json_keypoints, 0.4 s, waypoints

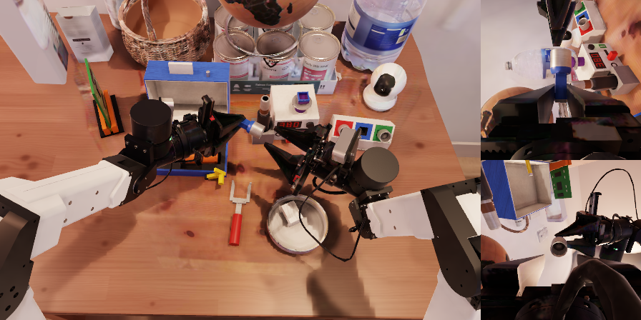R 389 -61 183, 44 89 10, -89 42 17, 44. L 421 7 187, 54 -81 -22, -13 18 -98, 14. Camera 4 -3 778, 49 1 -87, 3 -100 1
{"right": {"points": [336.2, -167.6, 170.1, 417.6, -74.1, 177.1, 360.8, -47.2, 188.1]}, "left": {"points": [355.9, 103.6, 213.3, 419.1, 9.6, 170.2, 423.4, 3.4, 203.2]}}

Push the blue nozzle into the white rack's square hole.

{"right": {"points": [354.7, -136.3, 170.4, 435.6, -42.3, 177.0, 378.5, -15.7, 188.2]}, "left": {"points": [355.6, 103.4, 212.8, 419.8, 8.0, 176.9, 422.3, 4.5, 196.4]}}
